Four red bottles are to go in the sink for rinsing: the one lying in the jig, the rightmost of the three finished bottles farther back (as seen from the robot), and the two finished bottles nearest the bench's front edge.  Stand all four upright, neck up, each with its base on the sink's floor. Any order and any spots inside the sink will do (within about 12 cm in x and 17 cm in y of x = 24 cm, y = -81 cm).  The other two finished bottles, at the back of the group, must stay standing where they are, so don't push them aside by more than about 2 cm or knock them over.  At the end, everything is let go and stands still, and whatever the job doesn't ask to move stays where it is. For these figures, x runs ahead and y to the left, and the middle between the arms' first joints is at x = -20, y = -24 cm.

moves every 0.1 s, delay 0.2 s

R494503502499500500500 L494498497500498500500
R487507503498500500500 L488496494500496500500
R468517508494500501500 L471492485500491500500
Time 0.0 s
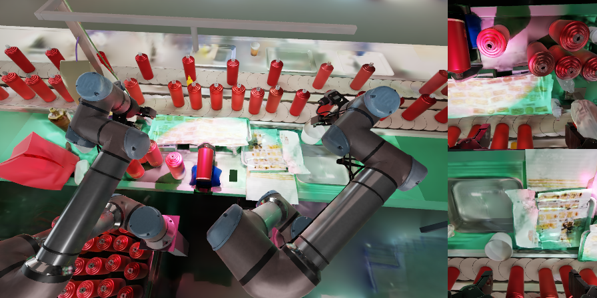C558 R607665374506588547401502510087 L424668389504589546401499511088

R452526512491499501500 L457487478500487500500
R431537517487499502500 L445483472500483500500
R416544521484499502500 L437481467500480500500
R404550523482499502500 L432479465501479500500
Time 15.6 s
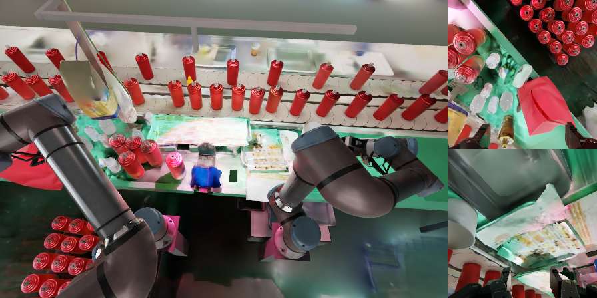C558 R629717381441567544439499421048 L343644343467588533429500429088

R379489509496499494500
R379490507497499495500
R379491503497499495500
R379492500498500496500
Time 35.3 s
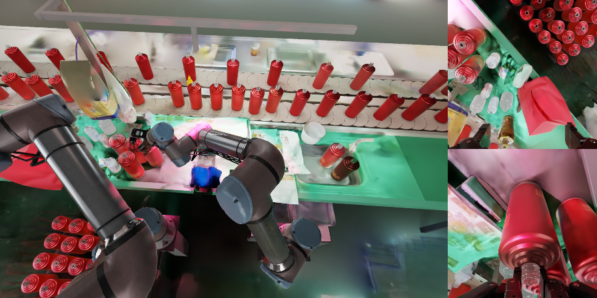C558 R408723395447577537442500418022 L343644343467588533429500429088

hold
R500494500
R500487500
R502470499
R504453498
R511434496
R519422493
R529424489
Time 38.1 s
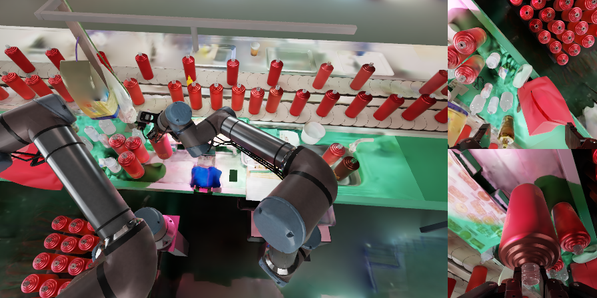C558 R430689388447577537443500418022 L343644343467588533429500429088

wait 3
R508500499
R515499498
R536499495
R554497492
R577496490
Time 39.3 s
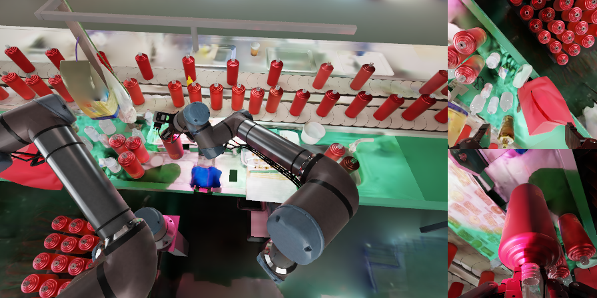C558 R448689387448577537442500418022 L343644343467588533429500429088

R618500487
R619501489
R619502490500501500490
R619503492
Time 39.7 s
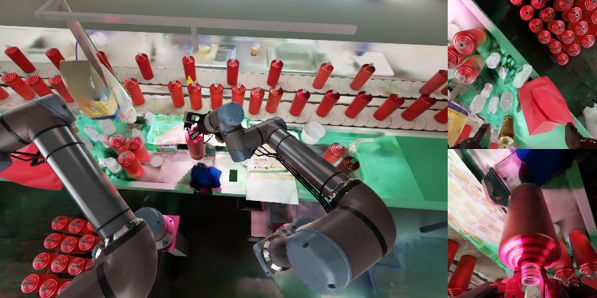C558 R476689386448577537442500419022 L343644343467588533429500429088

R619504494
R619505496
R618506497500501501490
R618506498
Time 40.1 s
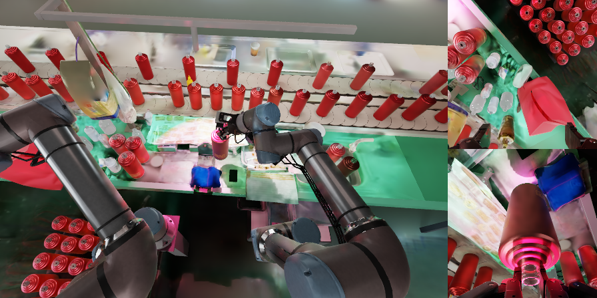C558 R505689386449577538441500419022 L343644343467588533429500429088

R618506499
R618505500501501501490
R618505500
R618504499
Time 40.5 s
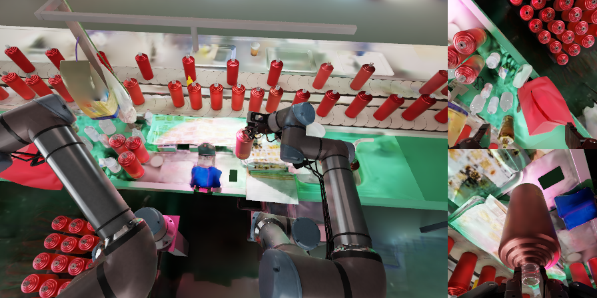C558 R535691387449577538440500420022 L343644343467588533429500429088

R618504497501501501490
R619504494
R619505492
R619505489
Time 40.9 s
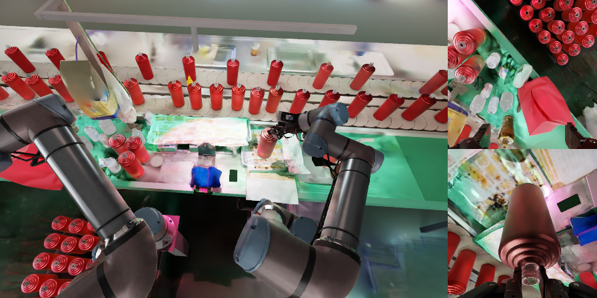C558 R563692389449577538440500420022 L343644343467588533429500429088

R619506486500501501490
R618506482
R618506480
R617507476
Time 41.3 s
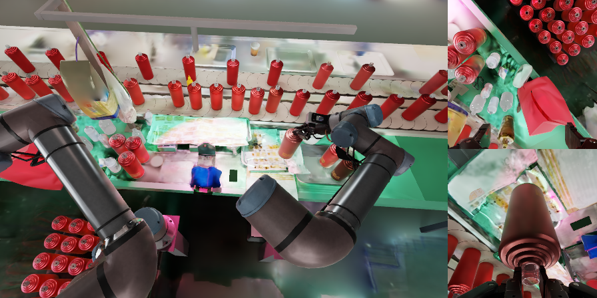C558 R593693388449577539439500421022 L343644343467588533429500429088

R617507474
R612516473
R607524472
R589541476
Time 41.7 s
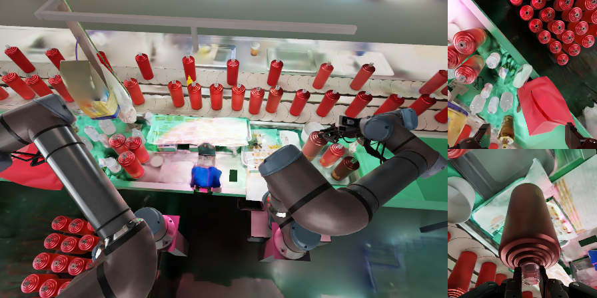C558 R621695384449577539439500421022 L343644343467588533429500429088

R572555480
R550566486
R532573491
R517576494
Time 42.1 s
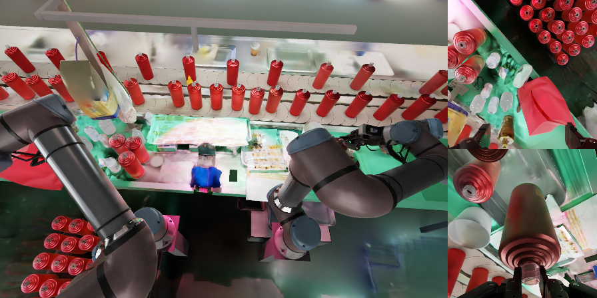C558 R644703379449577539439500421022 L343644343467588533429500429088

R508577496
R502572498
R500567498
R498555499
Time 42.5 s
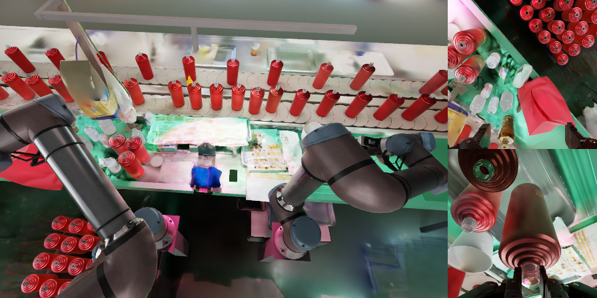C558 R651721378449577539439500421022 L343644343467588533429500429088

R498544499
R498532499
R498523499
R498515499
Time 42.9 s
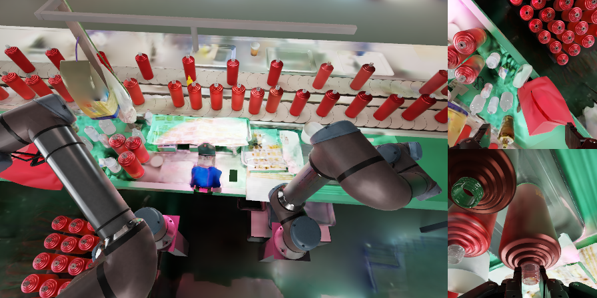C558 R651735378449577539439500421022 L343644343467588533429500429088

R498510500
R499506500500500500527
R499503500500500500527
R499502500500500500527
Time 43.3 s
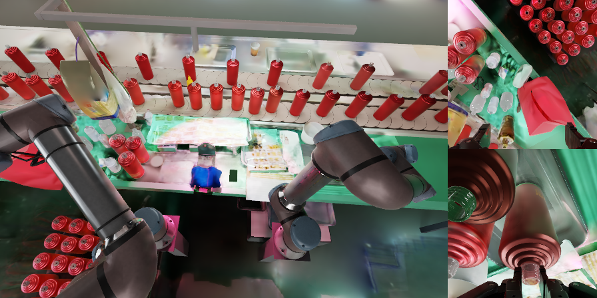C558 R651739378449577539439500421022 L343644343467588533429500429088

R498501500500500500527
R498501500500500501524
R498500500500500501509
hold
